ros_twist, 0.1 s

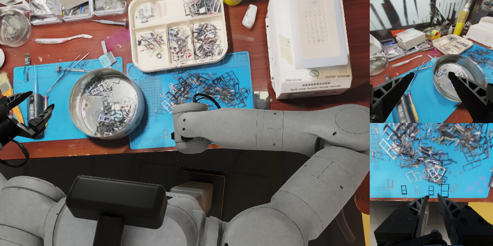R 206 -49 41, 0 0 -100, 16 -99 0, 26. L 252 400 176, 74 -31 -59, -38 -92 1, 82. Camera 135 -145 1019, 11 15 -98, 11 -98 -14

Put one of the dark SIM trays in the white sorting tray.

right_twist: {linear: {x: -0.002, y: 0.007, z: -0.010}, angular: {x: 0.00, y: 0.00, z: 0.00}}
right_gripper: {position: 0.026}
left_twist: {linear: {x: 0.000, y: 0.000, z: 0.000}, angular: {x: 0.00, y: 0.00, z: 0.00}}
left_gripper: {position: 0.082}
